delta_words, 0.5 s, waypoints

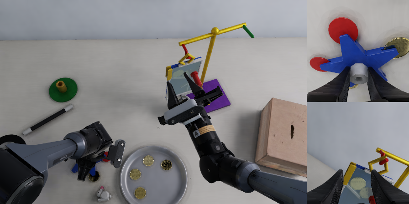R 57 591 368, -34 -3 94, 86 -41 30, 41. L -214 835 251, -33 94 7, -18 1 -98, 24. Camera 862, -1 88 47, 100 1 0

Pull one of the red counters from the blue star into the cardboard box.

R right 24 down 27 near 32 tipnear 21 cw 1 tipleft 20 close 18 L right 12 up 38 away 18 tipaway 3 cw 8 tipright 2 close 12
